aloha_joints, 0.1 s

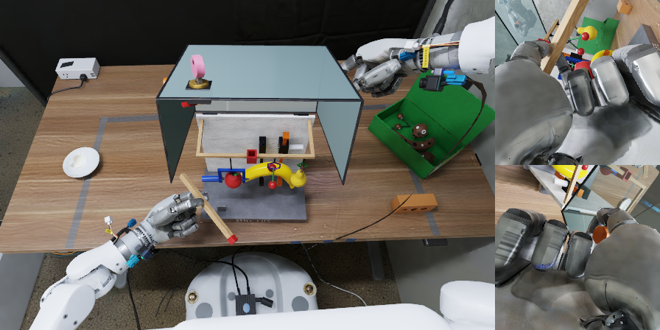R joints -28 -70 2 -129 29 -53 60, 451 -169 407, -34 60 -73, -89 6 46, 0, tips -53 -161 223, -54 -164 223, -28 -145 132, -7 -147 129, 13 -153 122. L joints 96 44 -6 -121 -64 12 -31, 332 110 224, -14 -89 43, 59 -43 -69, 9, tips -63 157 214, -63 176 216, -33 152 123, -12 153 120, 8 160 113. Camera 33 31 868, 51 -3 -86, -7 -100 0
[1.681, 0.769, -0.113, -2.108, -1.118, 0.207, -0.540, 0.09, -0.063, 0.157, 0.214, -0.063, 0.176, 0.216, -0.033, 0.152, 0.123, -0.012, 0.153, 0.120, 0.008, 0.160, 0.113, -0.483, -1.229, 0.034, -2.256, 0.499, -0.925, 1.044, 0.00, -0.053, -0.161, 0.223, -0.054, -0.164, 0.223, -0.028, -0.145, 0.132, -0.007, -0.147, 0.129, 0.013, -0.153, 0.122]

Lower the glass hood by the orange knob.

[1.637, 0.832, -0.142, -2.034, -1.019, 0.155, -0.608, 0.00, -0.063, 0.157, 0.214, -0.063, 0.176, 0.216, -0.033, 0.152, 0.123, -0.012, 0.153, 0.120, 0.008, 0.160, 0.113, -0.482, -1.230, 0.040, -2.255, 0.494, -0.927, 1.037, 0.00, -0.053, -0.160, 0.223, -0.054, -0.164, 0.223, -0.028, -0.145, 0.132, -0.007, -0.147, 0.129, 0.013, -0.153, 0.122]
